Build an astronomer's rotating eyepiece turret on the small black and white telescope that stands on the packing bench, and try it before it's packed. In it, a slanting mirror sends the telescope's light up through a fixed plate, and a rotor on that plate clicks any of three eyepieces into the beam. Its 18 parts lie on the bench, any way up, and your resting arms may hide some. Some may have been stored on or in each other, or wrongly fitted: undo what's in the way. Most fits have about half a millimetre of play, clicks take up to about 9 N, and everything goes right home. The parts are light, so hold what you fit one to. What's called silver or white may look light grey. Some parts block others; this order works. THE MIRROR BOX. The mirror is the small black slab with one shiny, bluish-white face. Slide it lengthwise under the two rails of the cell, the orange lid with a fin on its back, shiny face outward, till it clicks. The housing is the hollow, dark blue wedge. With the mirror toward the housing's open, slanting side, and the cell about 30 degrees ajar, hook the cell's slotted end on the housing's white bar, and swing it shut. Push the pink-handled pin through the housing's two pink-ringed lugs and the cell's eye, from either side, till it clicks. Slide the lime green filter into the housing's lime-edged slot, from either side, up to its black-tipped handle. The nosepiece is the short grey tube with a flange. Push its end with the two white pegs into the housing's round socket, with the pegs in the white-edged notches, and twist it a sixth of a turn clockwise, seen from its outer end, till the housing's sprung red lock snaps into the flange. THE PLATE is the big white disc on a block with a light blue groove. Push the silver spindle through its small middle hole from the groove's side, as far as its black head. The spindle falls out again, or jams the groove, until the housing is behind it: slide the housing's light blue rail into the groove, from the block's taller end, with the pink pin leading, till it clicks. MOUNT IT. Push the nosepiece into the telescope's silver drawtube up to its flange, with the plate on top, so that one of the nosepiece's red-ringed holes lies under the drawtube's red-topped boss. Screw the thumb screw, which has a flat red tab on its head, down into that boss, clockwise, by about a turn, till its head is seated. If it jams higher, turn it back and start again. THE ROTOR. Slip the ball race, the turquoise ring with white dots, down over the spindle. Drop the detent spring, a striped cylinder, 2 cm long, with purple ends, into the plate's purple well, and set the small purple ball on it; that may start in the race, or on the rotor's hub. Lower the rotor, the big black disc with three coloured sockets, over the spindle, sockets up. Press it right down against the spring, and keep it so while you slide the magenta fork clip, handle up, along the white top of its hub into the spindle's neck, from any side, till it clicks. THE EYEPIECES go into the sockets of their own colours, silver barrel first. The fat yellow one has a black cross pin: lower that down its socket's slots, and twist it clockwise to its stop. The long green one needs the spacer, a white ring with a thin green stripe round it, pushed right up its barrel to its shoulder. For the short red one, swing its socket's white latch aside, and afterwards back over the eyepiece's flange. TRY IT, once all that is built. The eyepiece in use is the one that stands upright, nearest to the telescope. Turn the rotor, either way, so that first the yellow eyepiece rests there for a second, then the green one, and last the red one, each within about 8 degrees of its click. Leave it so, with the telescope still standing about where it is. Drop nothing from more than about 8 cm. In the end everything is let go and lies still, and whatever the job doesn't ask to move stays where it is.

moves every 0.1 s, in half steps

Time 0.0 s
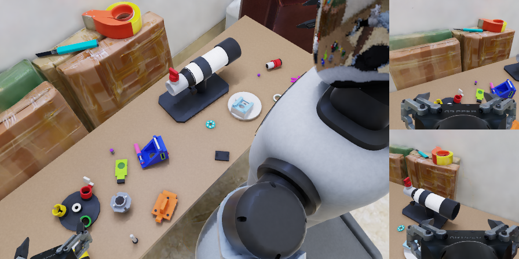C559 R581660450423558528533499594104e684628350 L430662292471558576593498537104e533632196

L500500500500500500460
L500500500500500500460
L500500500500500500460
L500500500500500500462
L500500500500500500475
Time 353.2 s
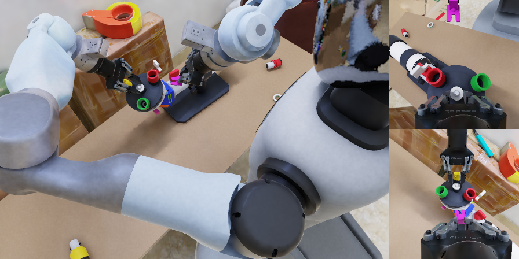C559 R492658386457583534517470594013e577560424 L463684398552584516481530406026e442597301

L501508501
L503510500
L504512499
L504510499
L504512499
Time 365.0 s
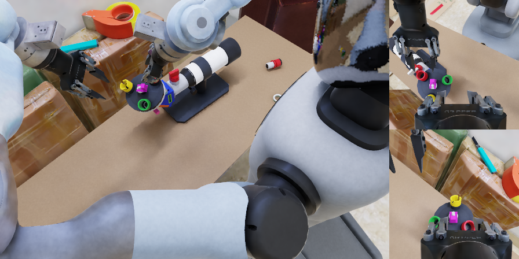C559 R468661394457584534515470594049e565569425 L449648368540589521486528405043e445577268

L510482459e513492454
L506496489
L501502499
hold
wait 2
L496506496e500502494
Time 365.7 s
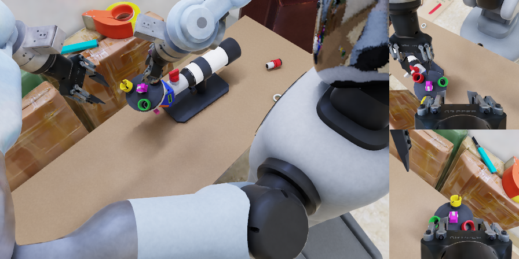C559 R468661394457584534515470594049e565569425 L450647364539590521486528405043e447577262

L488520481497498503500e498512483
L480542459497496505500e498526464
L475562439495496507500e499542448
L472580420494494508500e501554435
L472592408492494509500e507562424
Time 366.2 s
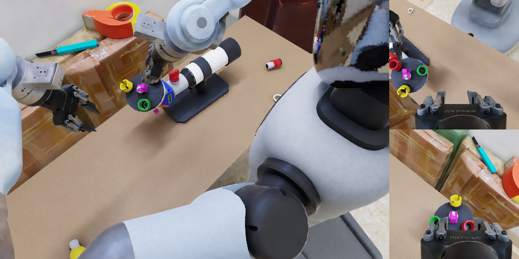C559 R468661394457584534515470594049e565569425 L443659353532593519488524404043e447584253

L475600396492494509500e516568416
L480604387492494512500e527574410
L485606380492494515500e540576400
L495602379493494517500e553574400
L502596378493492517500e567570401
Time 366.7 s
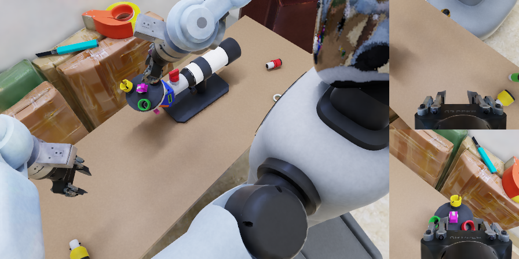C559 R468661394457584534515470594049e565569425 L435687320515598513492514401043e457604227

L507586379492492518500e577564405
L513576382493492519500e586556413
L517562389493492519500e594546419
L522550398492494518500e595540432
L521536412493494519500e591532443
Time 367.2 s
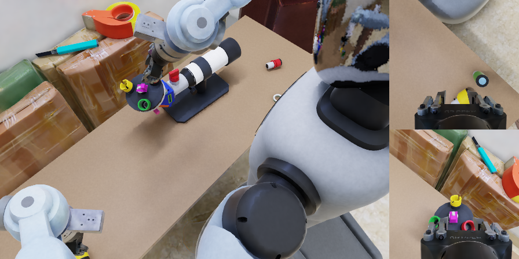C559 R468661394457584534515470594049e565569425 L436704291494600505497505400043e479616207

L520526420492494518500e588524451
L520518432492494515500e579516462
L517510447494496514500e565510471
L517506461495496510500e554504479
L511502479e532502488
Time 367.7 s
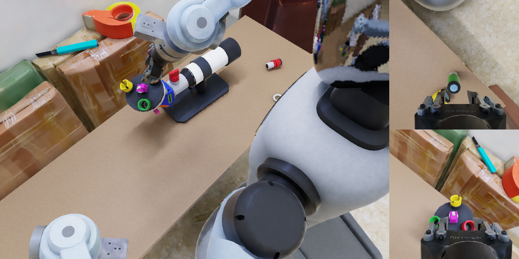C559 R468661394457584534515470594049e565569425 L439707276482598499501499400043e495620199

L503500492e514500495
hold
hold
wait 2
R498500504499500501500e505502503
R496498514497500505500e515504511
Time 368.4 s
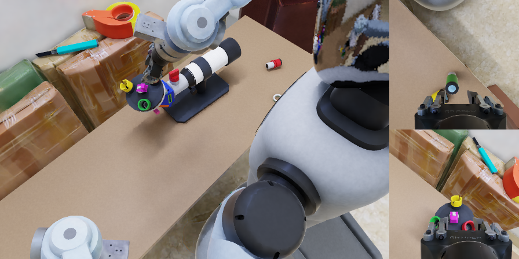C559 R467661394456583533515471594049e566569425 L439707275482598499501499400043e496620198

R492498531494502508500e530510519
R492498545494502511500e544514525
R492500558491502514500e558520532
R497502566488502516500e573526537
R504502577488502519500e584532538
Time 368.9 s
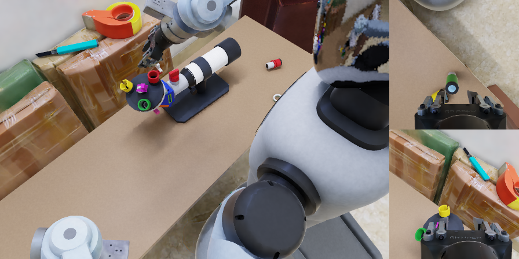C559 R465659407445579527519480596049e581573432 L439707275482598499501499400043e496620198

R512506580489500521500e596538536
R523510584489500518500e604542530
R536516583489498518500e612548524
R548520581489496518500e622552514
R565532573489494515500e627556505
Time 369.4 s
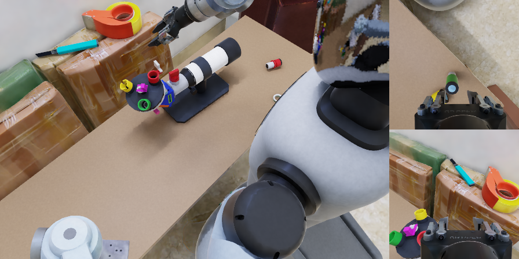C559 R472660427430569518517492598049e609584437 L439707275482598499501499400043e496620198

R577538563492494512500e628558494
R589546549492492509500e630560481
R599554530491490508500e628560469
R608560519491490505500e624560457
R612568502491488502500e617558448
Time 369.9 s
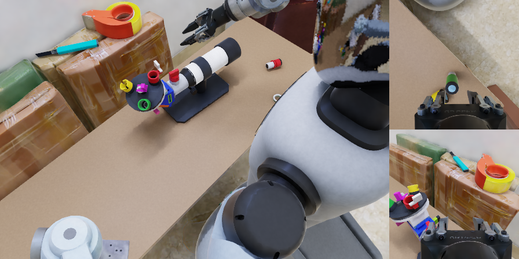C559 R495672436423564506507499600049e640599431 L439707275482598499501499400044e496620198

R611570487491488502500e607556440
R612572473492488499500e598552432
R609570463490488495500e586548429
R602564455490490495500e575540428
R592558453490490495500e565536429
